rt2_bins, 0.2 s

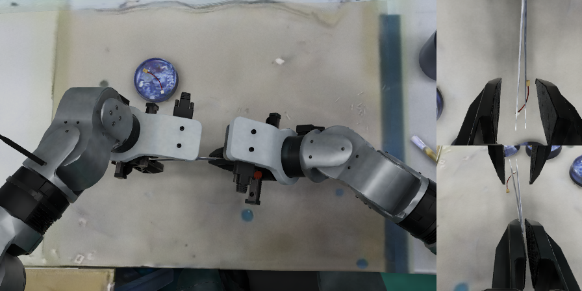R 236 -3 51, 33 81 -48, 89 -44 -12, 4. L 266 64 39, -19 -15 -97, -89 43 11, 29. Camera 140 -54 713, 17 6 -98, -33 -94 -12

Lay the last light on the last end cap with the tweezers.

0 128 128 126 126 124 128 255 128 128 125 127 125 129 161
